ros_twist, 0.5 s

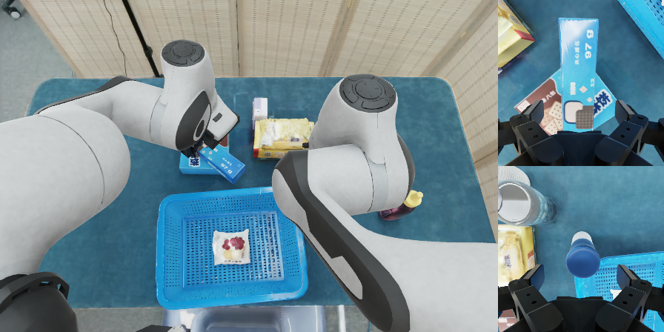R 473 -128 212, 0 -1 -100, -100 -7 0, 85. L 572 139 138, -1 0 -100, -83 56 1, 85. Camera 239 3 854, 36 3 -93, 9 -100 1

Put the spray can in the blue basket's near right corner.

right_twist: {linear: {x: -0.002, y: 0.001, z: -0.050}, angular: {x: 0.01, y: 0.01, z: 0.00}}
right_gripper: {position: 0.076}
left_twist: {linear: {x: 0.000, y: 0.000, z: 0.000}, angular: {x: 0.00, y: 0.00, z: 0.00}}
left_gripper: {position: 0.085}
